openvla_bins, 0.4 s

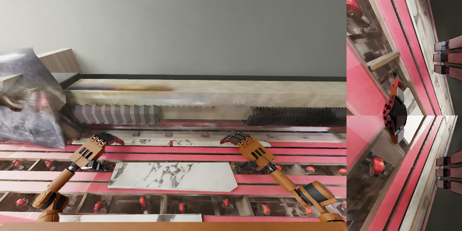R 388 279 747, -12 75 65, -37 57 -73, 114, tips -128 -33 146, -225 -161 110, -203 -194 106, -175 -220 94. L -397 278 743, 10 75 65, -30 -60 74, 115, tips -132 41 141, -208 171 110, -182 201 110, -153 225 98. Base. Camera 716, 1 -77 -63

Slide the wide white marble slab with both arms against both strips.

125 133 133 129 127 129 255 129 128 128 128 128 128 128 128 128 128 128 128 129 132 132 129 128 129 240 128 128 128 128 128 128 128 128 128 128 128 128 128 128 128
